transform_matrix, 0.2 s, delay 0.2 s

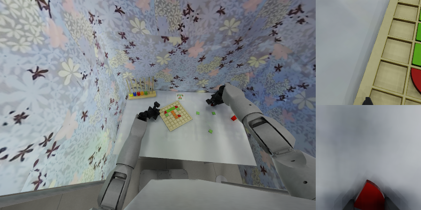R 677 -443 13, 0 -1 -100, 94 34 0, 23. L 614 50 19, 60 -59 -55, -71 -71 -1, 0. Base. Camera 162 61 824, 53 0 -85, -1 -100 0
right matrix: -0.336 0.942 -0.001 0.677 0.942 0.336 -0.006 -0.443 -0.005 -0.003 -1.000 0.013; gripper: 0.023
left matrix: 0.384 -0.705 0.596 0.614 -0.392 -0.709 -0.586 0.050 0.836 -0.008 -0.548 0.019; gripper: 0.000
base: 0.000 0.000 0.000

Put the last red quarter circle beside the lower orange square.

right matrix: -0.363 0.932 0.016 0.676 0.932 0.363 0.002 -0.414 -0.004 0.015 -1.000 0.049; gripper: 0.016
left matrix: 0.405 -0.700 0.588 0.608 -0.403 -0.714 -0.573 0.053 0.821 -0.005 -0.571 0.009
